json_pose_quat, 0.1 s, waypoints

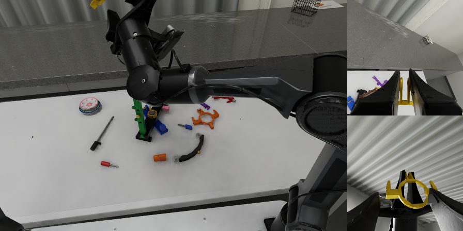R 349 35 417, 89 28 37, 14 61 -78, 64. L 431 71 447, 70 -57 -42, -22 -74 64, 13. Camera -172 -31 582, 72 -4 -70, -9 -99 -4
{"right": {"position": [0.349, 0.035, 0.417], "rotation": [0.777, -0.341, 0.447, -0.283], "gripper": 0.064}, "left": {"position": [0.431, 0.071, 0.447], "rotation": [0.360, 0.843, 0.042, 0.399], "gripper": 0.013}}

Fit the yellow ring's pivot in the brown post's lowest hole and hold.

{"right": {"position": [0.336, 0.045, 0.444], "rotation": [0.805, -0.307, 0.427, -0.273]}, "left": {"position": [0.435, 0.078, 0.487], "rotation": [0.377, 0.806, 0.083, 0.449], "gripper": 0.000}}
